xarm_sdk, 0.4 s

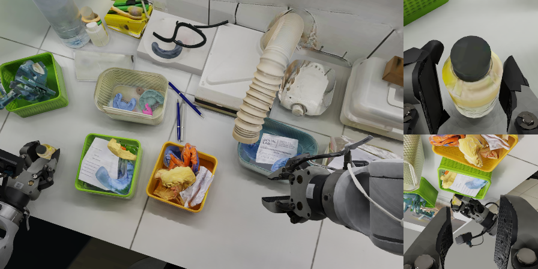R 317 -51 243, 7 47 -88, -95 -25 -21, 29. L 302 437 44, 95 -9 -30, -11 -99 -3, 35. Camera 210 48 891, 25 7 -97, 26 -97 0
right.set_servo_cartesian([317.4, -50.9, 243.3, -166.6, 25.2, -69.5])
right.set_gripper_position(207)
left.set_servo_cartesian([301.7, 437.3, 44.5, -174.8, -72.8, -11.1])
left.set_gripper_position(248)

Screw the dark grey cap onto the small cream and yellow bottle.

right.set_servo_cartesian([321.0, -54.0, 243.6, -166.2, 24.8, -69.8])
right.set_gripper_position(214)
left.set_servo_cartesian([301.1, 440.6, 32.0, -173.5, -72.3, -12.3])
left.set_gripper_position(0)
